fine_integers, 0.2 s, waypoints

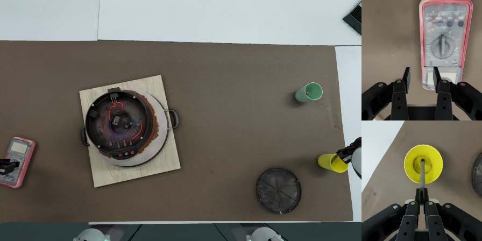R 426 -624 130, -18 -11 -98, -58 81 2, 8. L 386 650 95, 0 -9 -100, 28 96 -9, 40. Camera 458 10 879, 12 -2 -99, 0 -100 2
42604,-62384,12986,9030,-27893,718,788,38642,64953,9451,4446,30960,-1382,3964

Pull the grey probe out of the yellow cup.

43433,-61826,16230,9172,-28032,825,8,39117,56145,14324,7741,29321,-3601,3982
